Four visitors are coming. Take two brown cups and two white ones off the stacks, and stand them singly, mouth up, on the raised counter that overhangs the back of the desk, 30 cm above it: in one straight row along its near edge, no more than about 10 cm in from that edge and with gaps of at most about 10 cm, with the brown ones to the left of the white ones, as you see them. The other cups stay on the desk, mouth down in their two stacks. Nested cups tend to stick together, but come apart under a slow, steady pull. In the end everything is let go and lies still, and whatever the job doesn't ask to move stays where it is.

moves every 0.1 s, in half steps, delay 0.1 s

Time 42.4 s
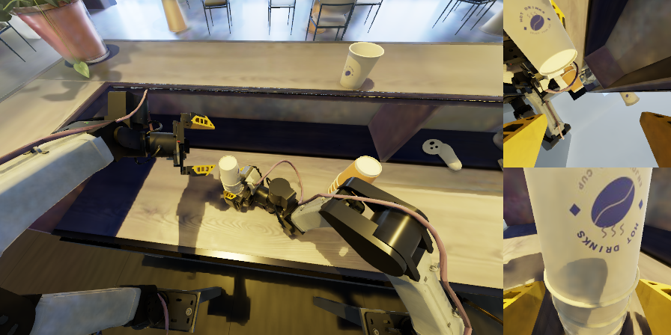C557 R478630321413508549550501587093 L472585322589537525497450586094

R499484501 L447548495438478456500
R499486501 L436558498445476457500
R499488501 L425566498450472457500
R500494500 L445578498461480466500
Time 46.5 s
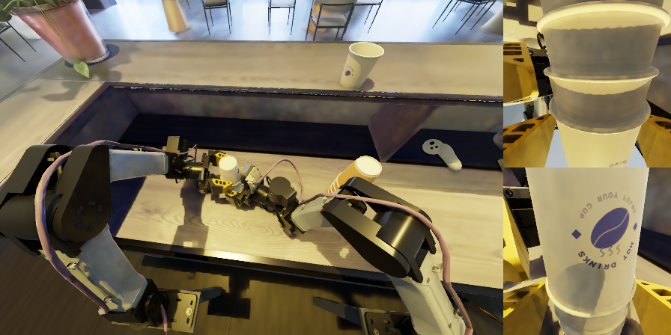C557 R478628322414507550550500587079 L481616321599515501499502600075

R500504500499500499494 L499496504501500499494
R499502499499500499494 L499496501501500499494
R499502499500500500494 L499498501500500500494
R499502499500500500494 L499498501500500500494
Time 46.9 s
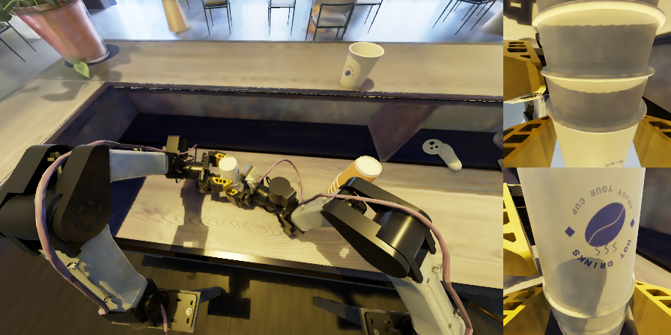C557 R478628322414507550550501586071 L481616321599515501499501600067

R500502500500500500494 L499498501500500500494
R500502500500500500495 L499498501500500500495
R500502500500500500495 L499498501500500500495
R500504500500500500507 L499490501500500500507
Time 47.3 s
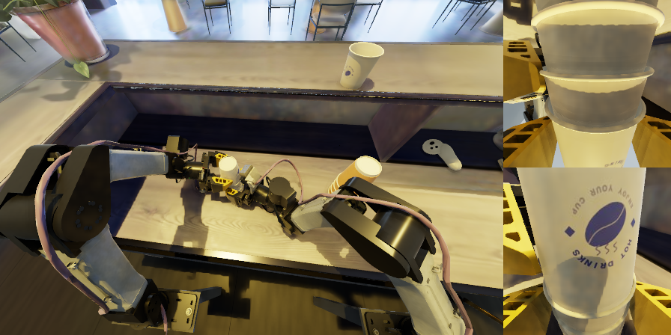C557 R478628322414507550550501586070 L481616321599515501499501600065

R500508500 L499484501
R500510500 L499476501
R501512499 L499468501
R501516499 L499462501
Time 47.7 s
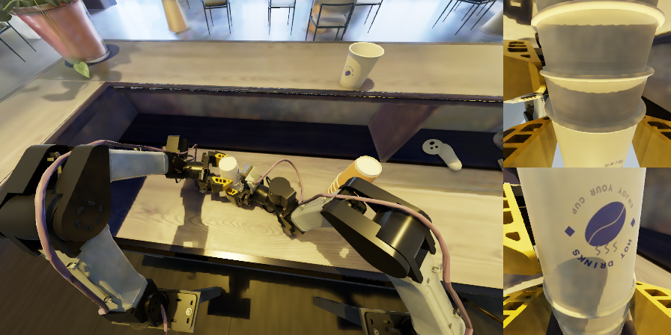C557 R478628322414507550550501586070 L481616321599515501499501600065

R501520499 L499456501
R503524500 L499452501
R504530498 L499448501
R504534498 L499452501
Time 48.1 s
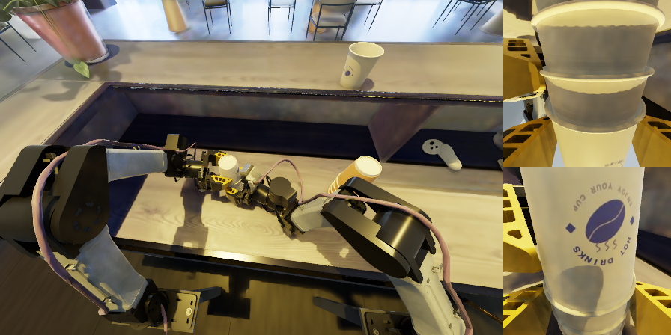C557 R478627322414504550550501586070 L481614321599515501499502600065

R504540498496500493500 L499452501
R503544497494500492500 L499450501
R503546497494500492500 L500450500
R504548498493500490500 L500446500
